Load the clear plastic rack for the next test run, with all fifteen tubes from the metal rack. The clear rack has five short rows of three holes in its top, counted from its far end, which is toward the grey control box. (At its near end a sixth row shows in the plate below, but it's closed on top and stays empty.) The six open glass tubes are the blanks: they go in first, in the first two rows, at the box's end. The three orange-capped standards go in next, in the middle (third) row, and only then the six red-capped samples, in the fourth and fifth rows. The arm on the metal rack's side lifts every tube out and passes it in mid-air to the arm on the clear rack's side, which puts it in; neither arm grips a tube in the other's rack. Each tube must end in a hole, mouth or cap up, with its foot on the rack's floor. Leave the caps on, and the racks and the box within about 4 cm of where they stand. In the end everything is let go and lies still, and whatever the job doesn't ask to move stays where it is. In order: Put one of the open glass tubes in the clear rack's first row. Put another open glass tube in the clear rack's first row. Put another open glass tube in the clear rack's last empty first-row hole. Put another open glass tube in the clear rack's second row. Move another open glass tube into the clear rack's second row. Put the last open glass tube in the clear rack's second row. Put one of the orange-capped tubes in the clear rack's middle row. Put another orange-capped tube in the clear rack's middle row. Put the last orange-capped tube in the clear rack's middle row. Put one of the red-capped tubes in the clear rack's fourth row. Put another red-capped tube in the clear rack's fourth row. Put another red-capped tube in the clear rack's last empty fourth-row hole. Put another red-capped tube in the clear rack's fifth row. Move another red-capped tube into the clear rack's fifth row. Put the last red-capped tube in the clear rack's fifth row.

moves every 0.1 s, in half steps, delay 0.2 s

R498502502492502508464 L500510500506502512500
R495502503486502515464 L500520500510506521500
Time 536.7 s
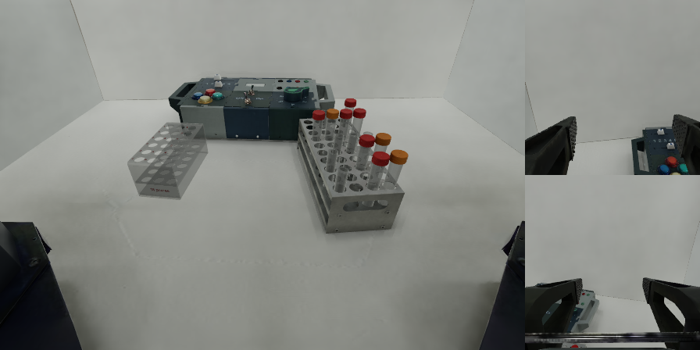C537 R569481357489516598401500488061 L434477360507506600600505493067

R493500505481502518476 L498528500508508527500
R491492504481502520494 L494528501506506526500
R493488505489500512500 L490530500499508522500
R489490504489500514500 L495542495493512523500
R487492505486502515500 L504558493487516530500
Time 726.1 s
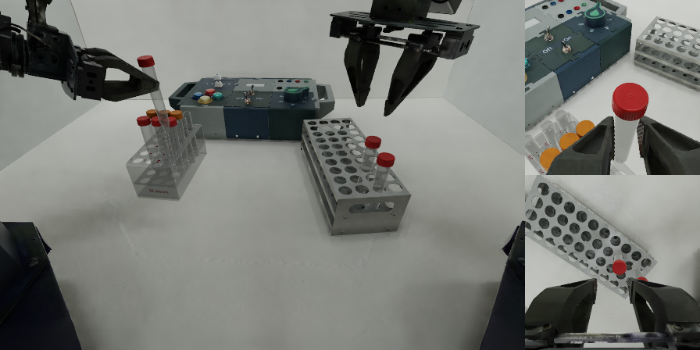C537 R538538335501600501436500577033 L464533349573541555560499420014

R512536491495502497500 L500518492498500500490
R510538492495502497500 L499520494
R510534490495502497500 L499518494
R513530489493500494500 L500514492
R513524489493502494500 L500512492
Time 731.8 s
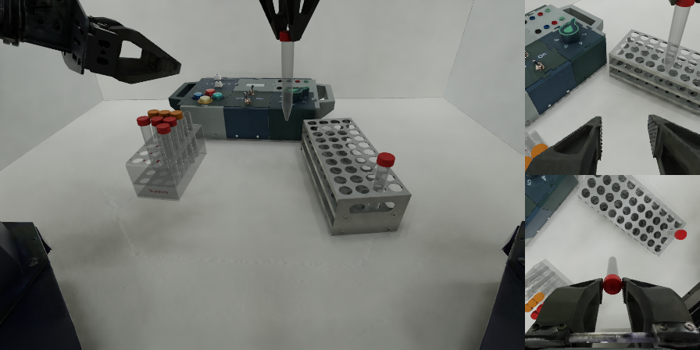C537 R505516345504600497436505577020 L477523339572542555561500421031

R444480512 L517492514
R451480509 L512500517498496500500
R455482506 L512504517496496501500
R460480503 L511504515
R465480502 L511504515
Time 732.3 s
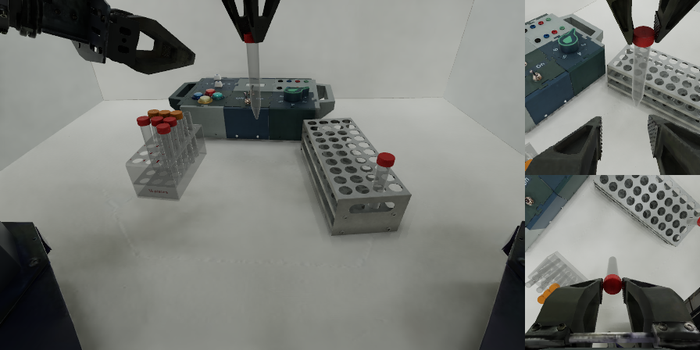C537 R496517348504600497436505577020 L480522340571541557563499422031

R469480501 L507504514498498502500
R469478499 L507504514
R469478499503500503490 L508504512
R469478499 L508506512498498502500
R474480498 L508504512
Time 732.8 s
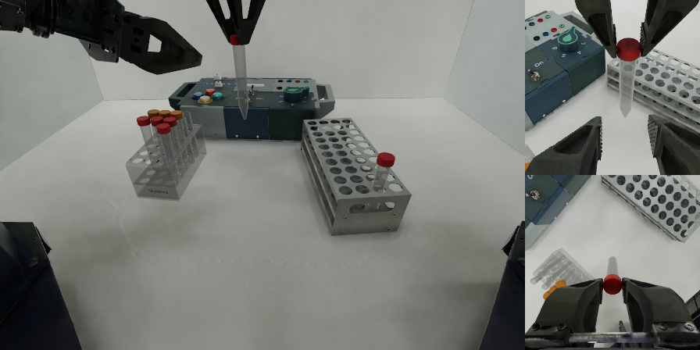C537 R492518349505600496437506577020 L482522341571542557563499423031

R480478499505498505490 L504502511
R486476499505498505490 L502502509
R486476497505498505490 L502502509
R486476497505498505490 L502500509
R486476497505498505490 L502500509
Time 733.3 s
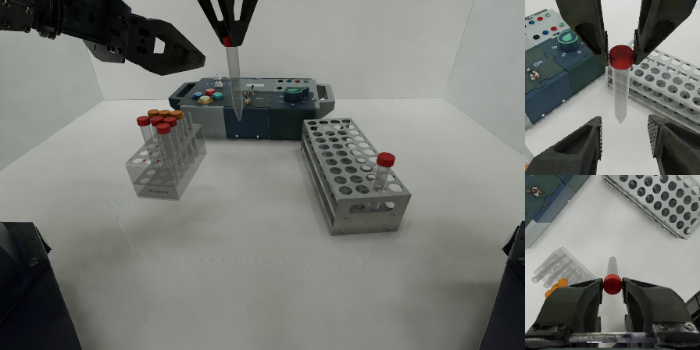C537 R491518349505600496437506577020 L482523341570542557564498423031

R490480498 L501500506
R494482499
R498486500
R500490498
R500490500
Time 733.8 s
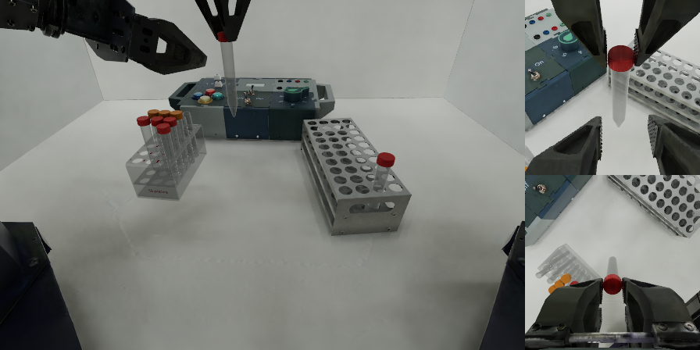C537 R489517349504600498436504577020 L482523342570543557564498423031

R500494500
hold
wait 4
L508500508
L519502515498500500500
L537504527
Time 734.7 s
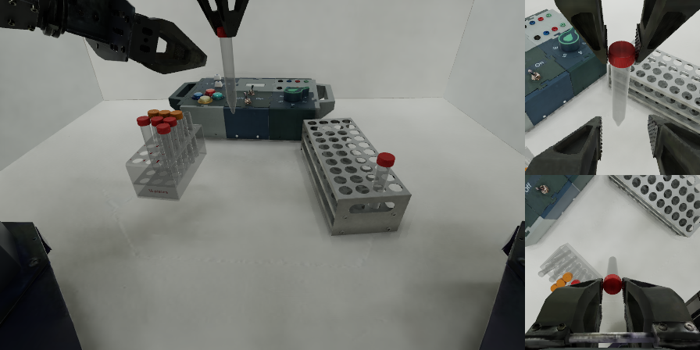C537 R489515349503600498436503577020 L483523343570543557564498423031

L554504535496502499500
L550502532
L539502527
L521500515498500500477
L511498505500500500477
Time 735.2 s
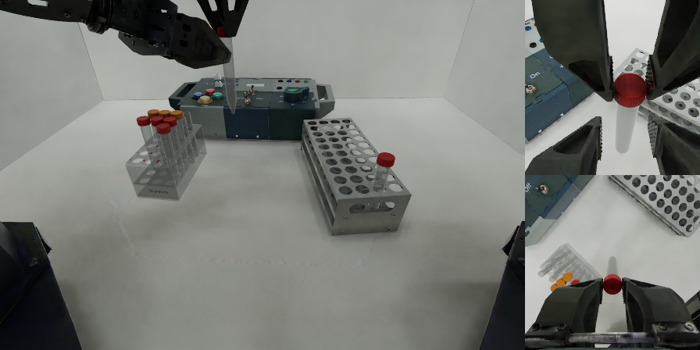C537 R489515349503600498436503577020 L491524350570544556564497423027

L507498497500500500486
L502498498502500498494
L502498500500500500494
L502498498500500500494
R500500498498500500515
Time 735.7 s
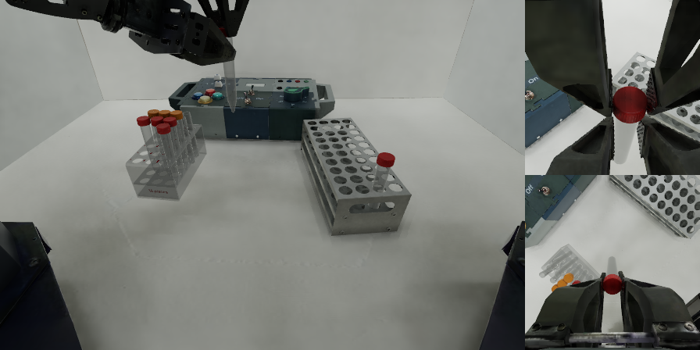C537 R489515349503600499436503577020 L492524351570544556564497423015

R500500498498500500515
R500500500500500500511
hold
hold
hold
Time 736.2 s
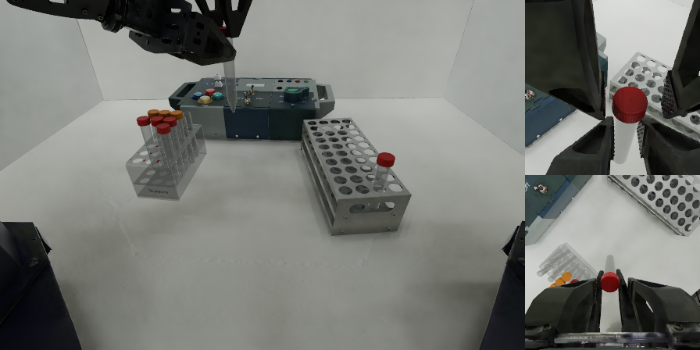C537 R489515348503600498436504577033 L492524351570544557564496424015

hold
R501496504 L497502495
R505492505 L493500494
R512484511502502502500 L485502494500498498490
R517476516 L479506495
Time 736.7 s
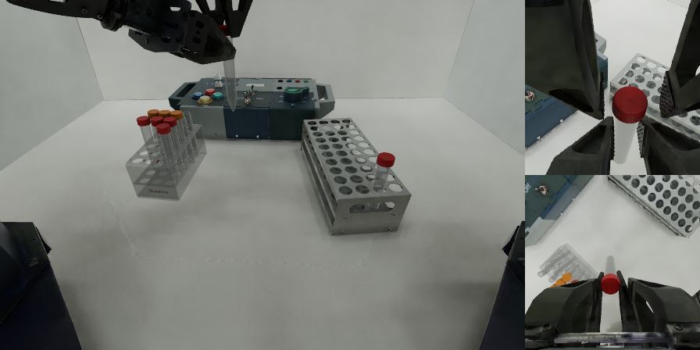C537 R489515349503600498436503577033 L492523350570543557564498423015

R541482509 L460508497498494500490
R564492500 L446510496498494500490
R578510481 L437510498498494500490
R583524470 L434510499
R580530463 L438506500
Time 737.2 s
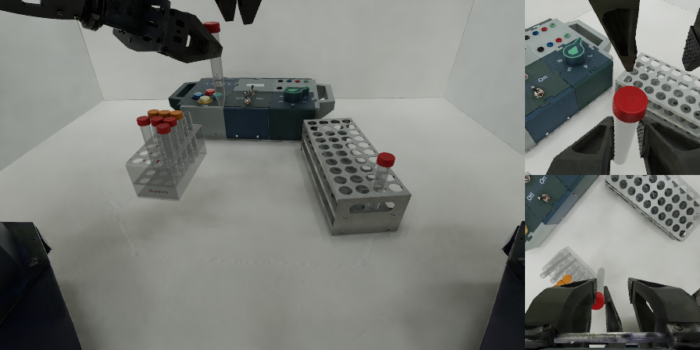C537 R497512348501600500436501577033 L485522350570542559565498424015

R579532461 L437506496
R579534461 L436508492
R581534461 L434508491498500500490
R559528475495502497500 L455508492
R558532472495502495500 L457510492496500499490
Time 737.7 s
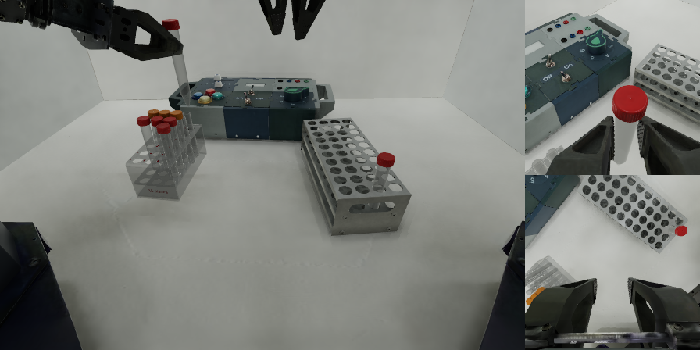C537 R512516339501600501436500577033 L471521351569541559565499424015

R565534466495502495500 L455508492494504499490
R577536460 L444506495495502497490
R558530472 L459506499
R556534472 L472514498497502497490
R563542465 L479526493497506497490
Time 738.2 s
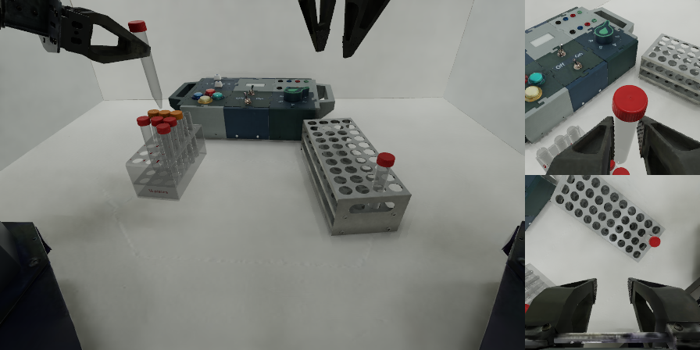C537 R524519332501600500437500578033 L462521350570541558564499423015

R575548458495500497500 L473532492497504497490
R568560462 L481538494
R559574466495500495500 L489542493
R547574472495500495500 L497544493495500497490
R534556479495500495500 L497532493495498497490
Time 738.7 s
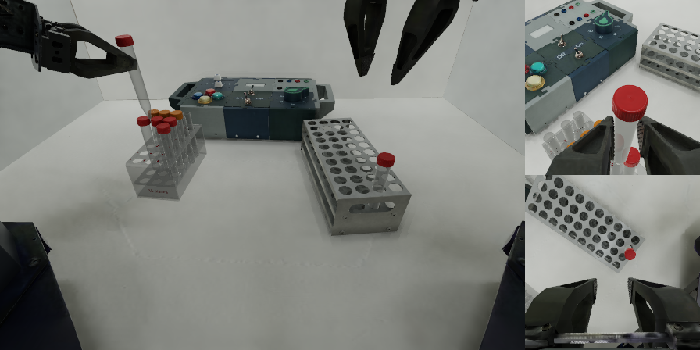C537 R535527325500600501436500577033 L458527349573541555560500420015

R524552487495502495500 L497528495495496497490
R519554490493502494500 L497526495495496497490
R516554491493502494500 L497528493495496497490
R516552491491502494500 L497524493495496497490
R516546491491500494500 L497520493495496497490
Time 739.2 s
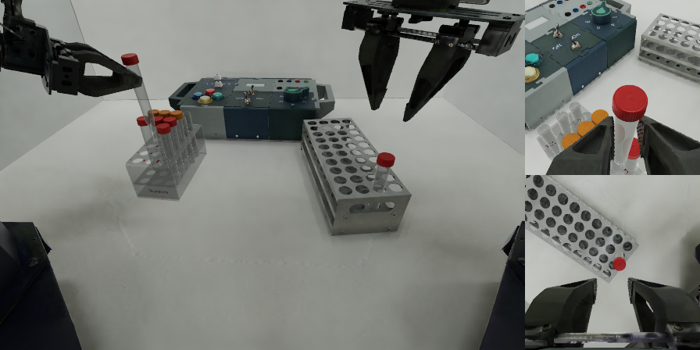C537 R538535323500600502436499577033 L458532349573541554559500420015

R516542491492500492500 L497518493495496497490
R514536491492502492500 L499516494495498497490
R514536491491502494500 L499516496497498497490
R512536492493502494500 L497516495
R510538492493502494500 L497514495497496497490
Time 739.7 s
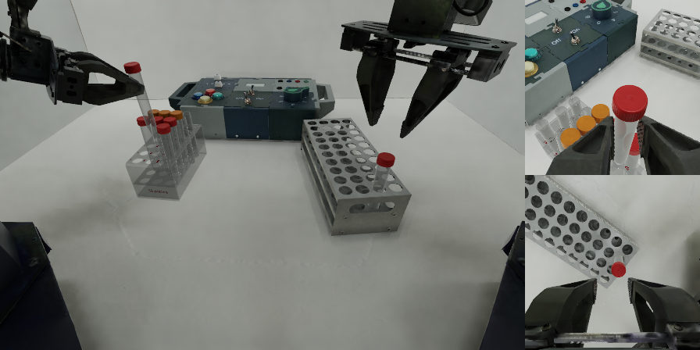C537 R539539323500600501436499577033 L458534349573541554559500419015

R512534492493502494500 L497512495497496497490
R512528491493502494500 L497512493495496497490
R514524491493502494500 L500510492495498497490
R514524491491502494500 L500508492495498497490
R514522491492502492500 L500506492495498497490
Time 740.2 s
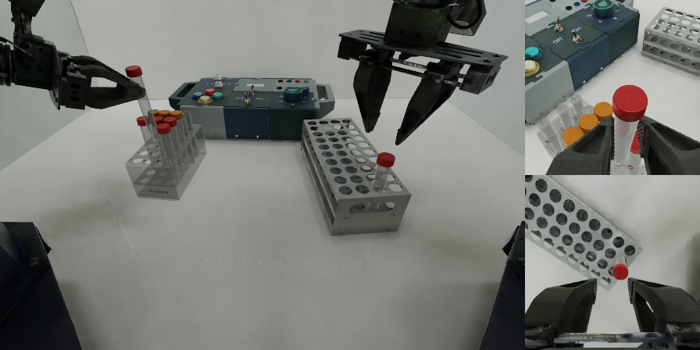C537 R538541324499600502436498577033 L458536350573541554559500420015

R514522491492502492500 L497508493495496497490
R512516492495500495500 L499506494
R509510496 L501504496
R505506497 L501502496
R502502498
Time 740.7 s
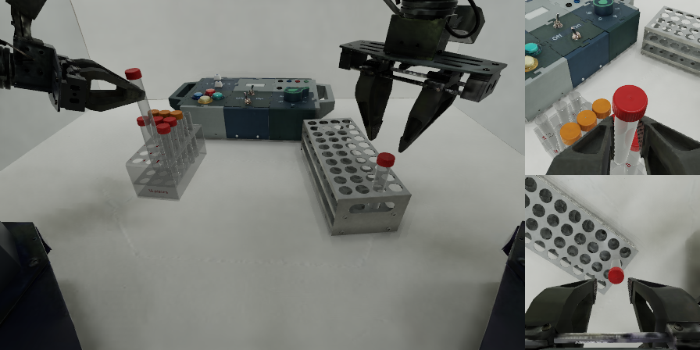C537 R540543322502600499436503577033 L458536349573541555560498420015

hold
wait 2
R500502500 L498508498
L497514497498500502490
R500506500 L496528499
R500508500 L498540498
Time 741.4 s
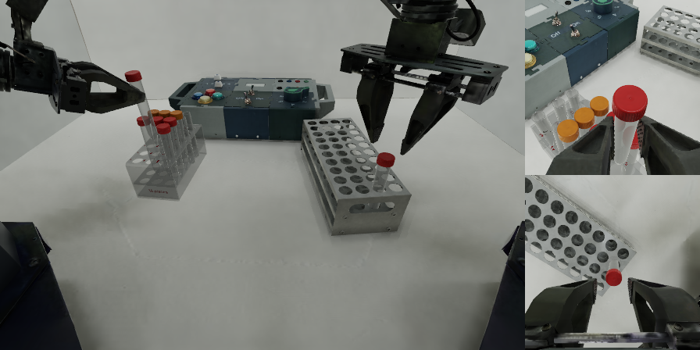C537 R540544322503600498436503577033 L458538349573541554561497421015

R500510500 L502554498498500502490
R500512500 L502562498
R498512502 L502564502500502500490
R500512500 L503562505
R500512502 L503548505
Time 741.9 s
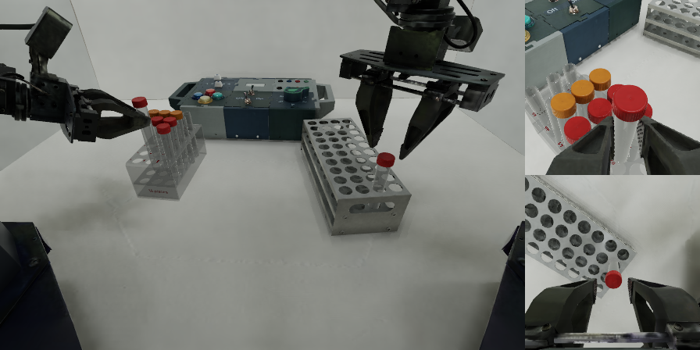C537 R540546322503600498436503577033 L457551348573543553560496420015

R500512500 L503534507
R500512500 L504512509505502505490
R500510500 L506500512504502509490
R500506500 L504494509502504511490
R500506500 L504492509502504511490
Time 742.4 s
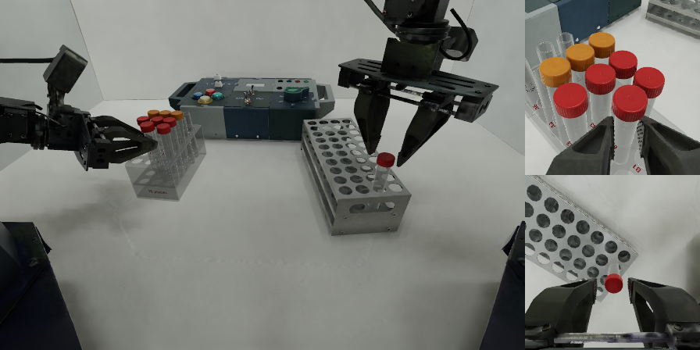C537 R540548322503600498436503577033 L458557349572544554561496421015

R500504500500502500477 L502494509502502509514
R500502500500502500477 L503494507503504505509
R500500500500502500487 L503492507503504503506
R500500500500502500491 L503492507
R500500500500502500491 L503494507
